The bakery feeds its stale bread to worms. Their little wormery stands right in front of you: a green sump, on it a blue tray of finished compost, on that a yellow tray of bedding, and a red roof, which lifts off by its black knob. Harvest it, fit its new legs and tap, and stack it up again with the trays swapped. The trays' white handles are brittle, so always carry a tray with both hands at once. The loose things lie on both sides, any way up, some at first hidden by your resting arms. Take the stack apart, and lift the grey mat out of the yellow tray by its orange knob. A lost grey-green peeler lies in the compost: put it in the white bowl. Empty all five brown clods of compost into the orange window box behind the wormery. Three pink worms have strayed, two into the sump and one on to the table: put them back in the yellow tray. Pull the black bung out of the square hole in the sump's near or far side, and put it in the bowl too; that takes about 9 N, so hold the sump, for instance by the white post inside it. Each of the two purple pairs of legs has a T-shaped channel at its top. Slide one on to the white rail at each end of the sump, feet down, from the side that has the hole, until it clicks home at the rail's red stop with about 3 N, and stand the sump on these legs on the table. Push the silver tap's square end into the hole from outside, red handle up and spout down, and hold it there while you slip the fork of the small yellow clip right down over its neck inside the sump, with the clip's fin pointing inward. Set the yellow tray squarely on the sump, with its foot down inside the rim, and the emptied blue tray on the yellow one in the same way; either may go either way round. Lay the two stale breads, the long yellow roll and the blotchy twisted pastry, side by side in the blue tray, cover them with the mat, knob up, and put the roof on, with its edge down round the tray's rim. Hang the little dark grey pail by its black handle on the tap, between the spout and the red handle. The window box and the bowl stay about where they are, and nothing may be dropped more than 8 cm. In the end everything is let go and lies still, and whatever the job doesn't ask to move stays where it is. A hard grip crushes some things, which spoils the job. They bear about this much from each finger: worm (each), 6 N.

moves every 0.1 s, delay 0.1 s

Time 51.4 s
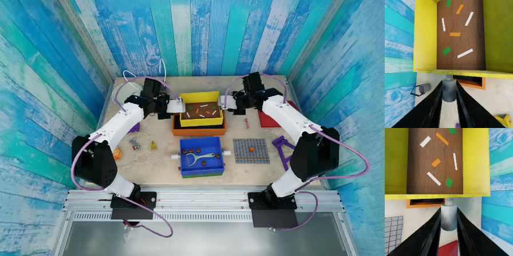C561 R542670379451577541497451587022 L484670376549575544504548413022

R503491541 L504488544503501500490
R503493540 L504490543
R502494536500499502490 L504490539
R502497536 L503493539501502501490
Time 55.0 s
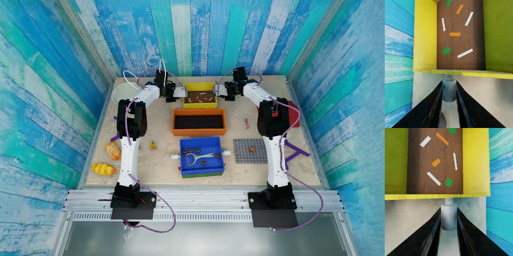C561 R542705422453576544500450587022 L485705422551574543501550413022

L504498502
L504498502
L504498502
L504498502
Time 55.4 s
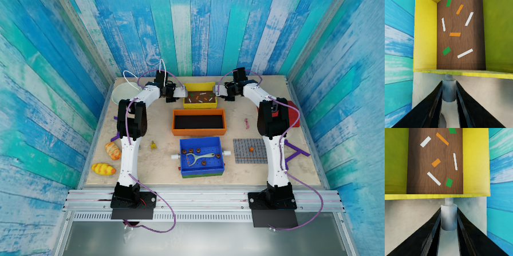C561 R542705422452576544500450587022 L485705422551574543501550413022

L503498502
L503498502
L503498502
L503498502
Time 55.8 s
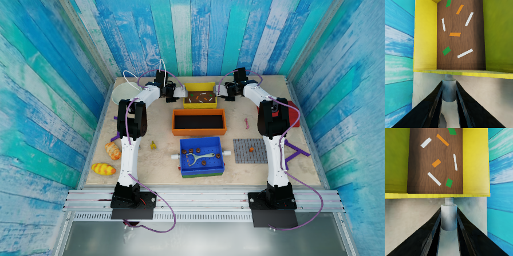C561 R542705422451575543500450587022 L485705422551574543501550413022

L504498502
R501500500500500499523 L503498502501500500523
R500500500500500499523 L503498502501500500523
R500500499500500499520 L502498501501500500520
R498502498
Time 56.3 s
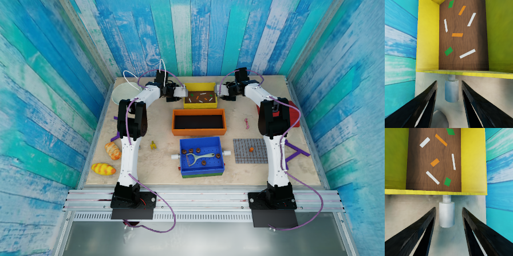C561 R544705423450574544501449586044 L485703423551573546501553415043

R495502497 L499503496
R495502497 L499503496
R500498495 L497502495
R504493493 L495501493
R511483486 L493499491
R518471480 L492498489
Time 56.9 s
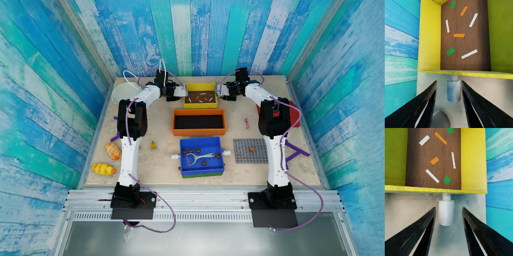C561 R544706423450575543500450587044 L485704423551573546501553415043

R520465477498508500500 L486486483
R521462477496516502500 L479471479
R522470476494523503500 L485457472498499501500
R522479479492527503500 L494447466497497503500
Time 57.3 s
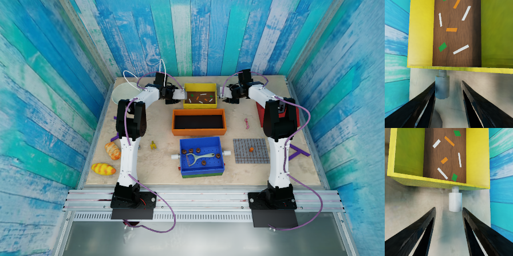C561 R548702415452577542504454589044 L483705419550575543501549413043

R521482484493527503500 L504448459495497504500
R519480490496526503500 L507457453491495505500
R517477492497524503500 L511466449488495506500
R513475497500518502500 L506479459489495505500
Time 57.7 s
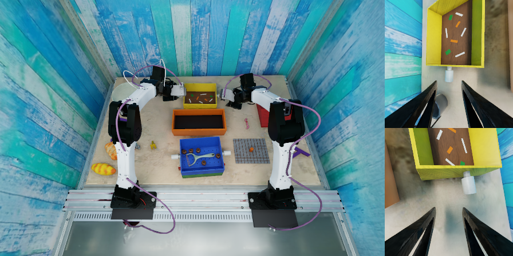C561 R553704406461582542526466590044 L485689411547577544500549413043

R512475498501518502500 L502481457488494505500
R513477495500518502500 L500480454488493506500
R514479490498520502500 L503474448487492507500
R512478494500517501500 L502474456490493505500
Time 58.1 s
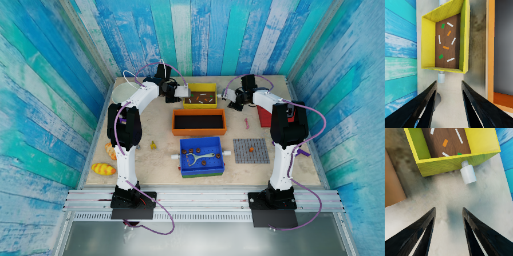C561 R556703403465583543538471588044 L488685403541582539501542409043

R512477494500517501500 L504475453490494505500
R513478492499519502500 L502478451490493506500
R515480489498520502500 L503479445489492507500
R513480492499517501500 L500482453490493506500
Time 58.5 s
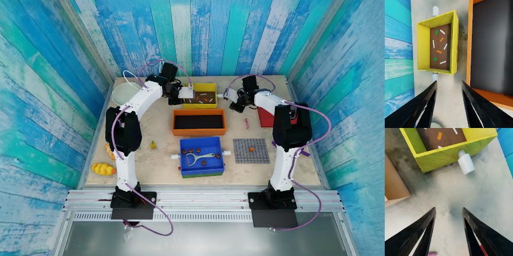C561 R558702400470585544550475583044 L492679393536586535502537407043

R513480491499517501500 L501486451490493506500
R514482489498518501500 L500491448489492507500
R515484484496520502500 L501492443488491508500
R513483488497517501500 L498491451490493506500
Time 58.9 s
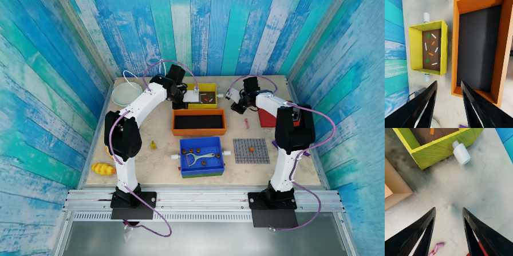C561 R561701398475586545561478576044 L497677382531590530504531405043

R513484486496518501500 L499492450491493506500
R514485483495518501500 L497495448491492507500
R516487479494520501500 L498497443490491508500
R514486482495517500500 L497495452491493507500
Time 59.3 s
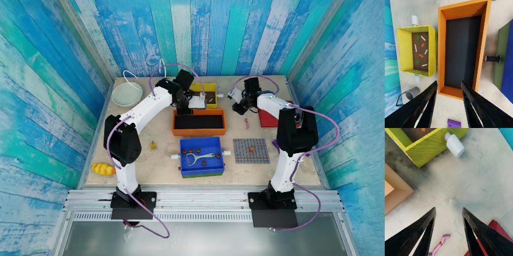C561 R563700395479587544571483568044 L502677370527593526506525403043

R514486483495517500480 L496495452491492507481
R515487481495518500480 L495496451491491508481
R516488478494520501489 L496497445490491509490
R514488481495517500500 L494496452492493508500
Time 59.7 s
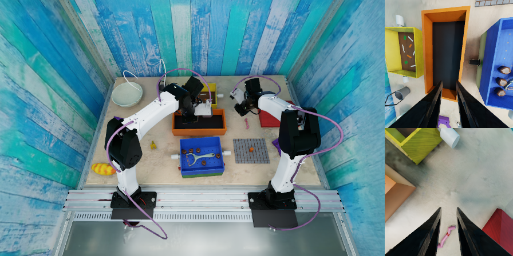C561 R565700391482589542579488560025 L507677359522595520508519402025

R514487482495517500500 L493497452491492508500
R515488481495518500500 L491499452491491509500
R517488477494520500500 L492501447490491510500
R515488480495517500500 L491500454492493508500
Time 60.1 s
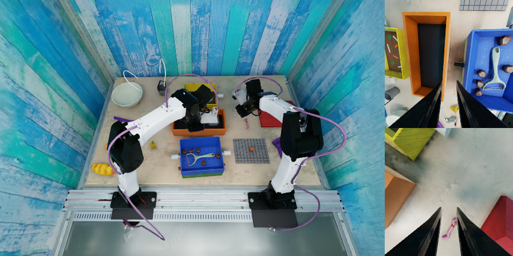C561 R567699388486591539586492550025 L512678348517597515511513401025

R516488480495518500500 L490501453492493509500
R516488479494519500500 L490501453492491509500
R518489475493520500500 L492502448491491510500
R516489479495517499500 L489501457492493509500
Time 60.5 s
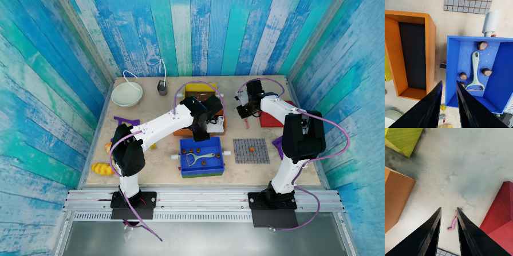C561 R569699384489593536592496539025 L516680336513599509514507401025

R518489477494519499500 L487504461492493510500
R520489476493521499500 L485508465492492511500
R520489476493521499500 L484509467492493511500
R522491474492523499500 L484514471493495510500
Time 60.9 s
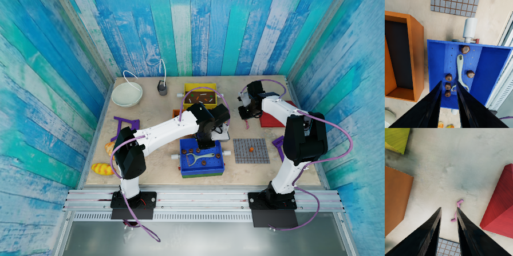C561 R571698380492594532597500526025 L519680328511599506518504402025

R522494474491524499500 L482519477493496509500
R521495476492522499500 L481519483494496509500
R518498481494517498500 L484515488496497507500
R515499485496512498500 L488512490497498505500
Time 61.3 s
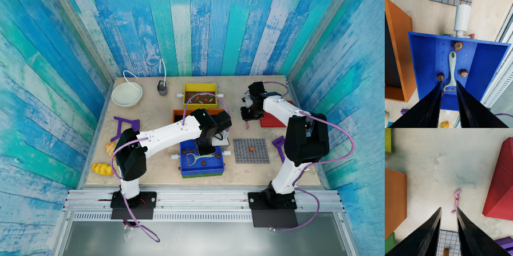C561 R574699377495596527599503510025 L517684325506600503520502402025

R514500488498508497500 L489512491497498505500
R513500490499506497500 L490510491497499504500
R512500493499506497500 L491508492497499504500
R511500497501505497500 L490508492497499504500
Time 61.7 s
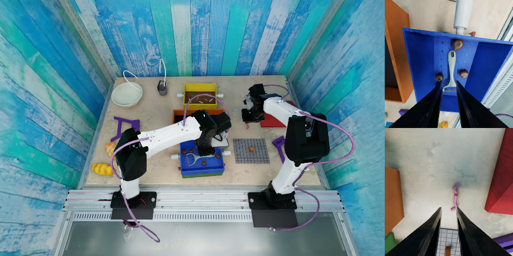C561 R575702374495597524600503507025 L517686324505600503520502402025

R510499500501505497500 L490507492497499504500
R510498500501505497500 L489507492497499504500
R510497500501505497500 L489507491497499505500
R510497500501505497500 L490505493498499504500
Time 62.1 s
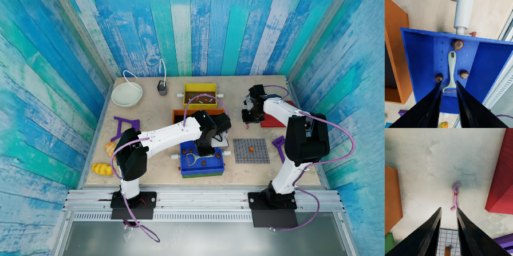C561 R575702374495597524600503507025 L516687324504600502520501402025

R510497500501505497500 L493501495
R509497500501505497500 L494500496
R508497499501504497500 L496498497
R506497499501503498500 L496498497
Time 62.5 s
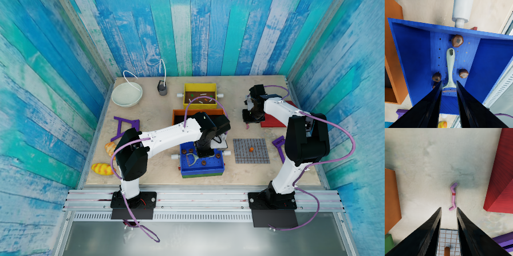C561 R577702374497597524600502505025 L515688323503600501521501402025

R504497499 L496498497
R502497499 L496498498
R500496500 L497498498
R499496500 L498497499
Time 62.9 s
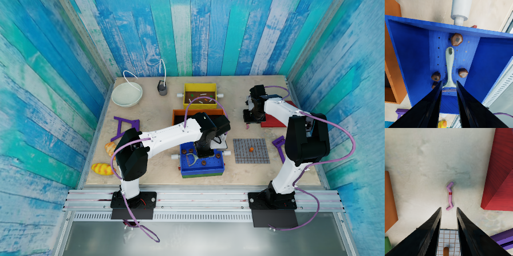C561 R578703374499597524600500503025 L515688323502600501521500402025

R499495501 L499497499
R499496501 L500497500
R499498500 L500497500
L501497501
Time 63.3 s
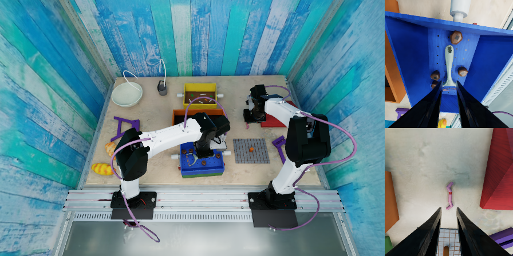C561 R578701374499597525600500503025 L514688322501600500521500402025

L501498501
L501498501
L501498501
L501498501
L501498501
L501498501
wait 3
R500509502
R501516504500501500500
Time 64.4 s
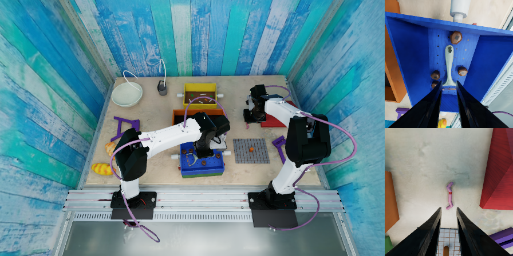C561 R578701374499597525600500503025 L514688322502600501521500402025

R502521505
R502521505
R502523505
R502525504497502500500
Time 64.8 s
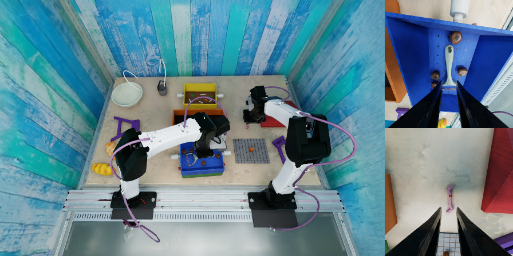C561 R578703375499596528600501503025 L514688322502600501521500402025

R502526503497502500500
R502525502497502500500
R503523501497503500500
R503522501496503500500
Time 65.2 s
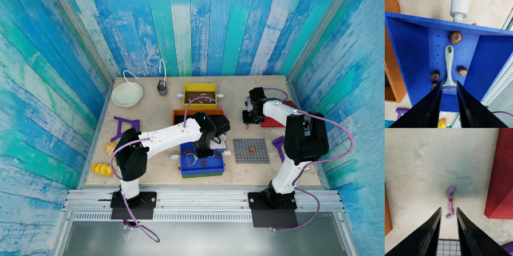C561 R578707376499596528600501502025 L514688322502600501521500402025

R503522501496503500500
R503521500496502500500
R503518500496502500500
R503516499497502500500
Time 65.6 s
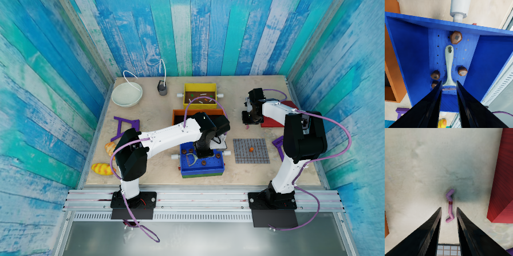C561 R578708377499596528600501502025 L514688322502600501521500402025

R502516498496502499500
R502516498496502499500
R502516498496502499500
R502513498497502499500
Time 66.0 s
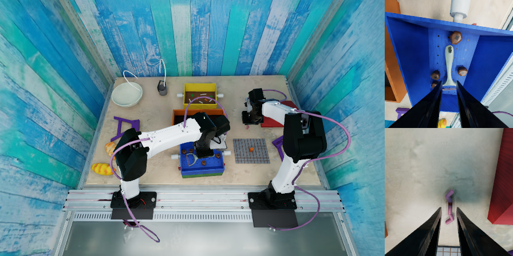C561 R578711377499596527600501501025 L514688322502600501521500402025

R502506500
R501501501
hold
hold
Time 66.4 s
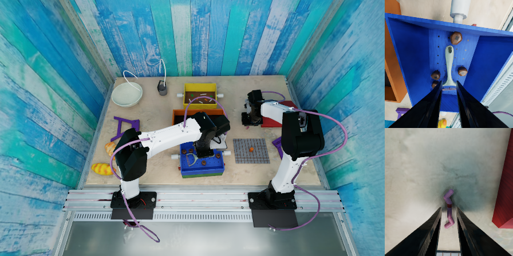C561 R578712376500597526600500500025 L514688322502600501521500402025

R500500500500500500484
R500500500500499500484
R500500500500499500492
hold
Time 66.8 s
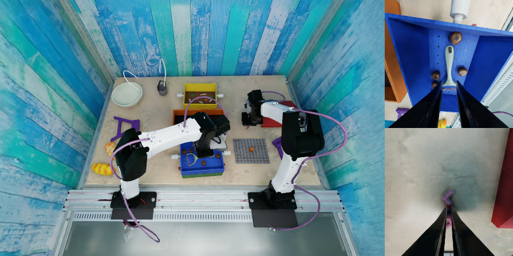C561 R578712377500597526600500499008 L514688322502600501521500402025

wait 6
R500500500499500500506
R500500500500500500506
hold
hold
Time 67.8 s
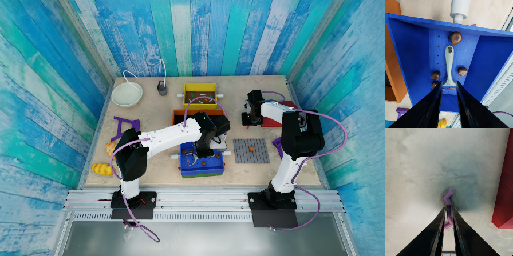C561 R578712376500597526600500499013 L514688322502600501521500402025

hold
hold
R500500500500500500495
R500500500500500500495
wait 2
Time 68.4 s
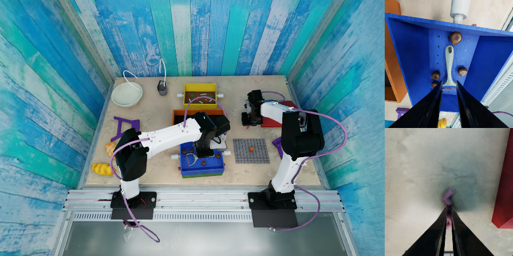C561 R578712376500597526600500499008 L514688322502600501521500402025

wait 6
R500497500
R500494500
R500484500
R500474500
R500465500
R500458499
R500464497
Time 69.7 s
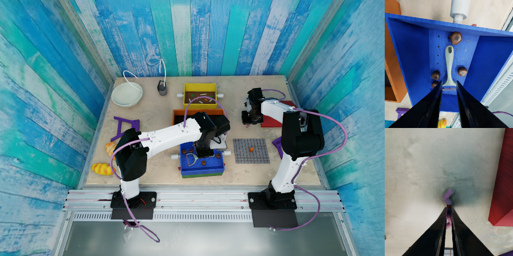C561 R578709378500597525600500499008 L514688322502600501521500402025

R500471495
R500479495
R501483495
R500483497
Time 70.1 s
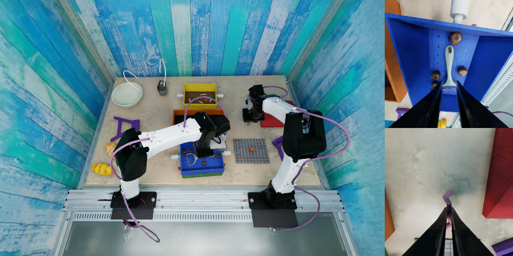C561 R578705377500597525600500499008 L514688322502600501521500402025

R500483498
R500484500
R500488501
R500495500
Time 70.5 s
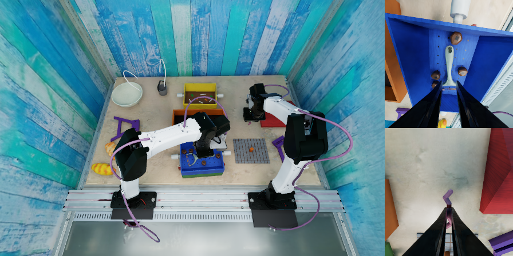C561 R578701377500596526600500499008 L514688322502600501521500402025

hold
R500502499
hold
hold
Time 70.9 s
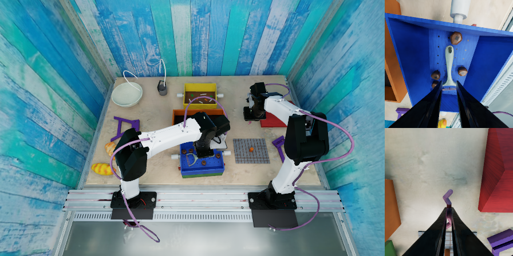C561 R578701377500597526600500499008 L514688322502600501521500402025

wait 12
R491492507501502504500
R482483515502505507500
R467470527504509511500
R457465534505513515500
R451476530503513516500
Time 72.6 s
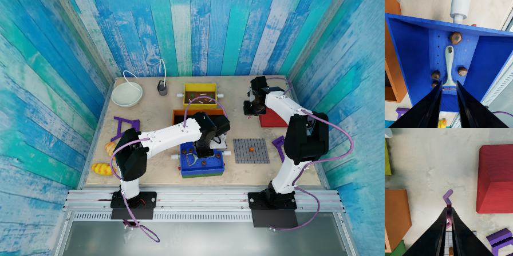C561 R574690386497594534600506493008 L514688322502600501521500402025

R452489523500512516500
R456497520498512516500
R466502515497510512500
R465504518498509512500
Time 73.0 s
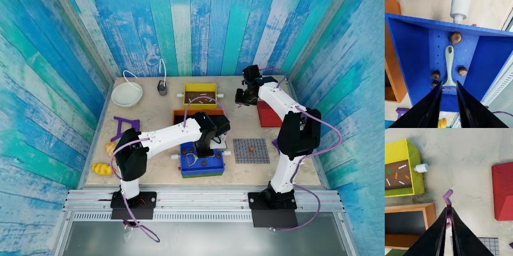C561 R563684394489592539597518483008 L514688322502600501521500402025

R462505521500509513500
R456505527501510514500
R462506521501508512500
R461506525502508512500
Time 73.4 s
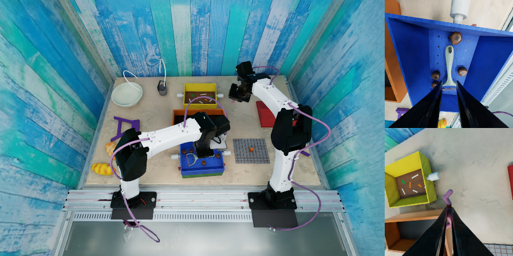C561 R554684400485590541593527476008 L514688322502600501521500402025

R459507528503509513500
R454507536505509514500
R460508529504507513500
R459509529505507513500
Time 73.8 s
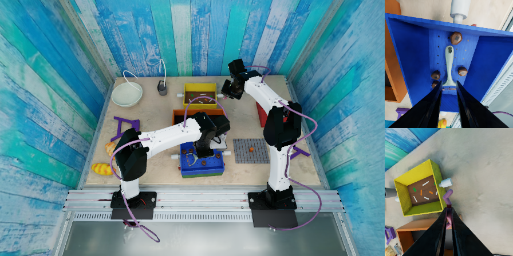C561 R546685407481588544589534469008 L514688322502600501521500402025

R458510532506509514500
R453510538508510515500
R460510530506507512500
R461511529506507512500
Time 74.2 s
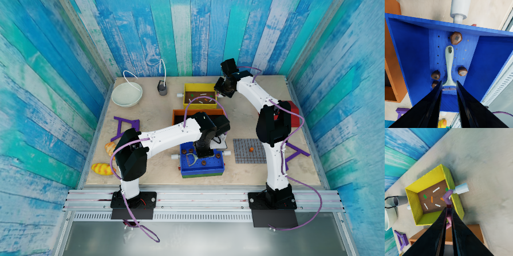C561 R537688414477584548582543464008 L514688322502600501521500402025

R462510530506508513500
R466507528506507512500
R472515521505504509500
R479522515504502506500
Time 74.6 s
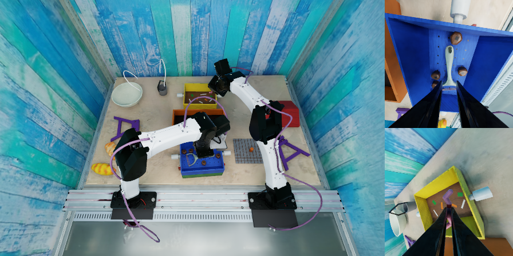C561 R531690420474581552577550460008 L514688322502600501521500402025

R483518513504501505500
R484522512503501504500
R485526510502500503500
R485526509502500503500
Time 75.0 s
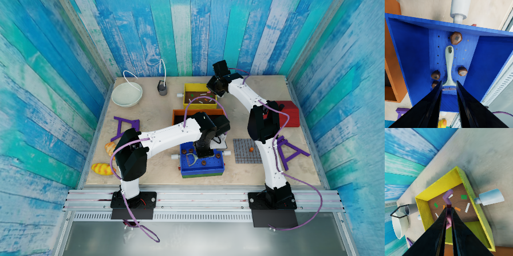C561 R530692422473580554575552460008 L514688322502600501521500402025

R485525508501500503500
R486523508502500503500
R486523507502500503500
R486521507502500503500
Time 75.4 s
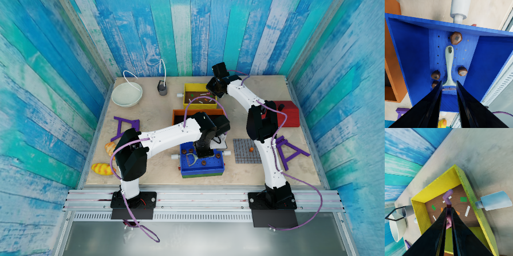C561 R529695423473580554575552460008 L514688322502600501521500402025

R486522506
R486525506
R486525505
R486522505
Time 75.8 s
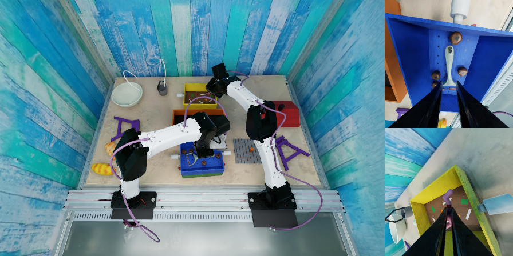C561 R529698424473580554575553460008 L514688322502600501521500402025

R487517504
R487514504
R487513504
R487514503
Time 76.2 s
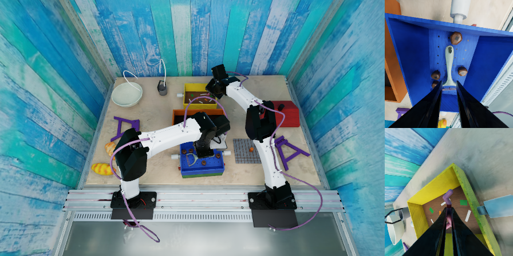C561 R528699424473579555575553460008 L514688322502600501521500402025

R488514502
R492511501
R496505501
hold
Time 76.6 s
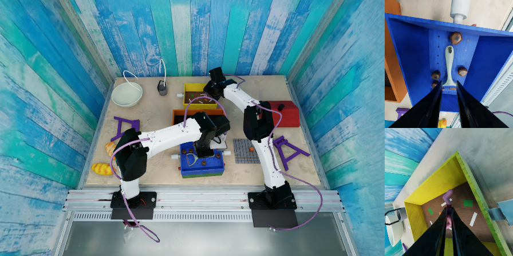C561 R525703424472579555574554460008 L514688322502600501521500402025

R501497502
R501498501
R501498500
R502498500
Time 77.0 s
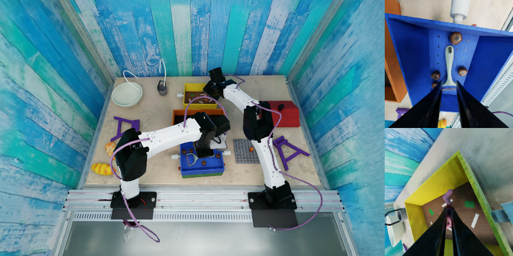C561 R525703425472578555574555460008 L514688322502600501521500402025

R502499500
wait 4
R500499500500499499516
R500499499500499499516
R500499499500499499510
hold
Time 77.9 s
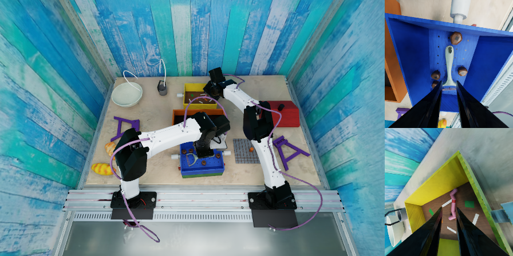C561 R525703425472578555574555460023 L514688322502600501521500402025

hold
hold
R501494498 L497512500
R501490497 L495522500
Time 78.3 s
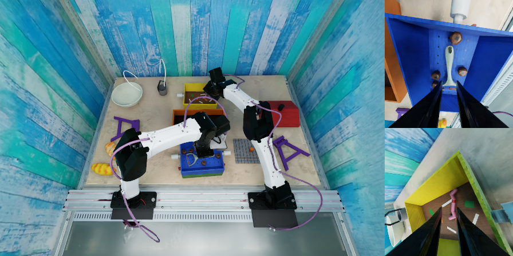C561 R525703425472578555574555460023 L514688323502600501521500402025

R501489496 L494524499
R502482495 L496523499
R503476494 L500517501
R503471494 L500517501
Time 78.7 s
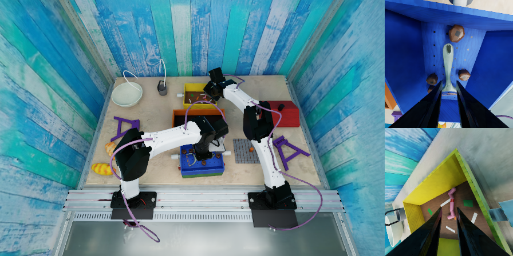C561 R526703424472580554574553459023 L514694322502600501521500402025

R502470495 L499514500
R502465496 L498511500
R501460497504500501500 L498509500
R501458497504500501500 L496510499
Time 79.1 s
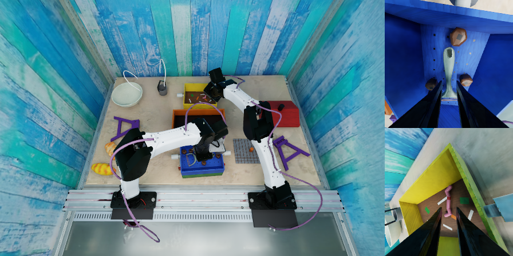C561 R526703423473581552575552458023 L514696322503600502521501402025

R501458497504500502500 L496510499
R502458497504500502500 L495511498499501502500
R501458498504499502500 L495510498
R501461498504499502500 L495510498499501503500
